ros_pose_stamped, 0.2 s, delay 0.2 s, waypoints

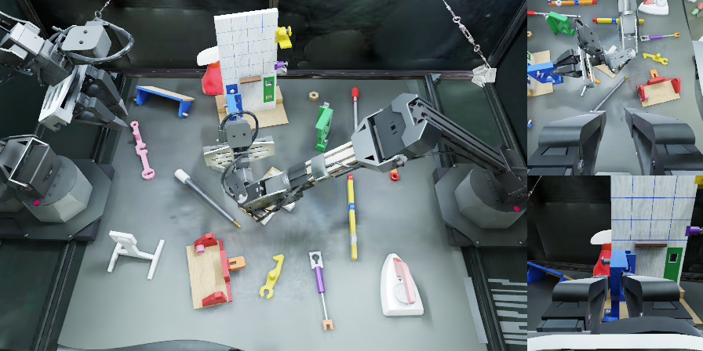R 168 90 111, 98 21 -1, 21 -98 0, 10. L -6 248 318, 0 -59 -81, -100 0 0, 18. Camera -428 0 810, 54 2 -84, 2 -100 -1
right_pose: {position: {x: 0.1681, y: 0.0904, z: 0.1107}, orientation: {x: -0.706, y: -0.076, z: -0.701, w: 0.074}}
right_gripper: {position: 0.0097}
left_pose: {position: {x: -0.0055, y: 0.2477, z: 0.3181}, orientation: {x: 0.672, y: -0.673, z: 0.220, w: 0.219}}
left_gripper: {position: 0.0184}

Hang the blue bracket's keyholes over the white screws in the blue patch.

right_pose: {position: {x: 0.1725, y: 0.0921, z: 0.1100}, orientation: {x: -0.705, y: -0.078, z: -0.701, w: 0.072}}
right_gripper: {position: 0.0000}
left_pose: {position: {x: -0.0054, y: 0.2470, z: 0.3184}, orientation: {x: 0.672, y: -0.673, z: 0.219, w: 0.220}}
left_gripper: {position: 0.0194}
